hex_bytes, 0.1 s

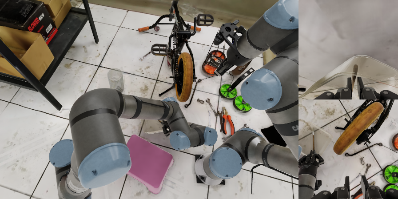R 278 557 424, -12 97 22, 71 -7 70, 21. L 98 941 353, -53 71 46, -65 0 -76, 12. Camera 978, 2 88 47, 100 -2 0

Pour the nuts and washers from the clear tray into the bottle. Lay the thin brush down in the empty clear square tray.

800800800800800800BFA7E07FE7CE800800800C7B
